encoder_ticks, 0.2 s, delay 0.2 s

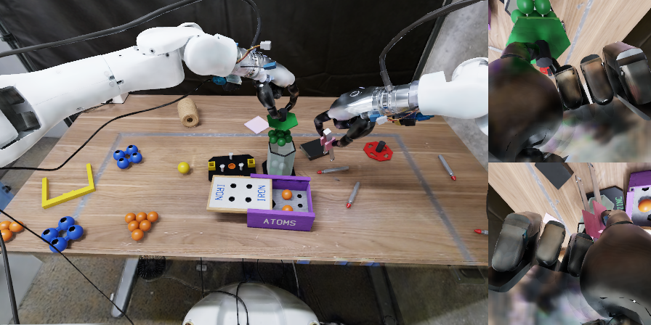R joints -43 -55 -8 -109 -30 38 44, 517 -184 196, 9 12 -99, -80 -57 -15, 22, tips -20 -144 239, -19 -177 240, -3 -138 146, 20 -138 142, 36 -148 131. L joints -10 39 74 -96 18 -4 -28, 576 -68 234, -3 -19 -98, 80 -60 9, 17, tips -27 154 226, -29 180 227, -6 148 137, 11 154 131, 27 162 117. Camera 30 23 631, 68 1 -73, 1 -100 -1
1554,1417,1956,808,1709,2483,2546,22,-20,-144,239,-19,-177,240,-3,-138,146,20,-138,142,36,-148,131,1929,2495,2887,958,2254,1999,1730,17,-27,154,226,-29,180,227,-6,148,137,11,154,131,27,162,117

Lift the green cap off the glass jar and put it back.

1451,1365,2032,805,1591,2592,2417,24,-20,-144,239,-19,-177,240,-3,-138,146,20,-138,142,36,-148,131,1952,2475,2878,965,2273,2006,1727,0,-27,153,227,-29,179,227,-6,148,137,11,154,130,27,162,117
